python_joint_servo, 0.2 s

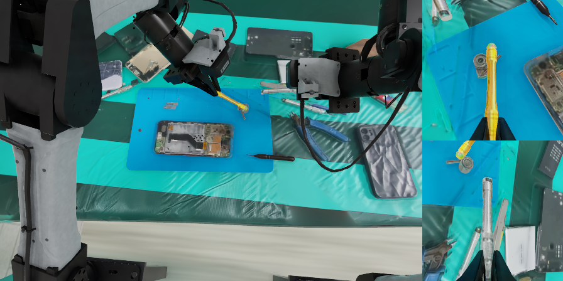R joints 0 96 60 -32 -32 -97, 362 -143 89, 32 52 -79, 90 10 43, 9. L joints -13 136 107 -74 42 107, 375 30 49, -30 -62 -73, -90 43 1, 8. Camera 50 -10 566, 38 6 -92, 8 -100 -3
right.servo_j([-0.006, 1.671, 1.045, -0.557, -0.550, -1.685])
right.gripper.move(0.009)
left.servo_j([-0.222, 2.365, 1.874, -1.294, 0.727, 1.868])
left.gripper.move(0.008)

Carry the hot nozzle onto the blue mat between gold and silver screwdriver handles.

right.servo_j([-0.034, 1.581, 0.937, -0.560, -0.560, -1.696])
right.gripper.move(0.000)
left.servo_j([-0.159, 2.231, 1.730, -1.289, 0.729, 1.890])
left.gripper.move(0.000)
